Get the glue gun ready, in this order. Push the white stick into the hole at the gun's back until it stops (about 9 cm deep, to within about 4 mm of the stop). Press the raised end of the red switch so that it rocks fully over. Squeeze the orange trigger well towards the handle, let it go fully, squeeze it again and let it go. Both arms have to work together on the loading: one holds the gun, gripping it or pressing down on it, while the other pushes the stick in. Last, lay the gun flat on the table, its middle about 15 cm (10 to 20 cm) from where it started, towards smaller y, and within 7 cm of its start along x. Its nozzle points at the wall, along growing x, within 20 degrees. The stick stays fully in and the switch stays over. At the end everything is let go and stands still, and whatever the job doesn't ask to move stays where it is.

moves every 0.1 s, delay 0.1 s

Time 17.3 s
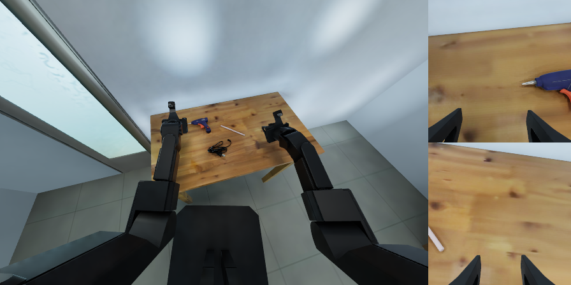C559 R561630353471554579591490541035e592600239 L454628355484569571598505518059e450606245

R488509503497484501500 L536507509490495495500e514493528
R488508504498484501500 L535506510490496496500
R489509504497484501500 L537506509490496495500
R489509504497484501500 L538507509490496496500
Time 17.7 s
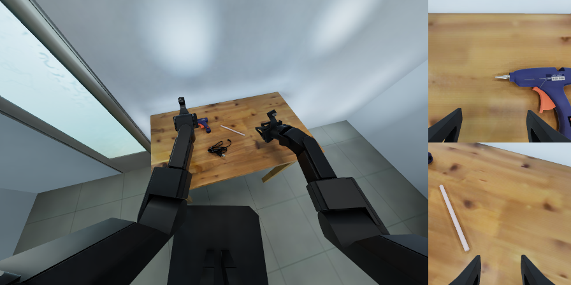C559 R552632353450555567578493563035e597596247 L466630358483579559597502526059e457604255

R489509505497485501500 L536507508490495496500e514487531
R489510505497485501500 L535507508490495496500e510485533
R497508504497492500500 L523505507494500499500
R501509504497493498500 L519506505494499499500
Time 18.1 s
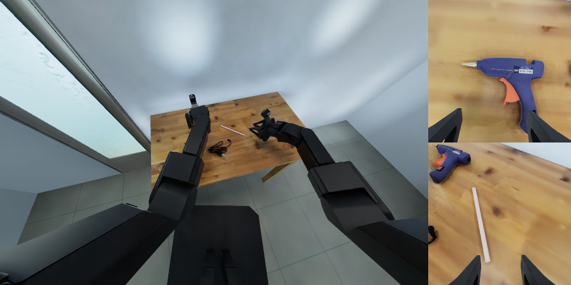C559 R545633354436554554563497578035e599591257 L477631361483586549594500533059e463599265

R497508500498490500500 L521507502492497498500
R497508504498491499500 L525505504493497497500e506486523
R502505505499496498500 L515500505497499498500e496489520
R503507502498496498500 L509501504497501501500
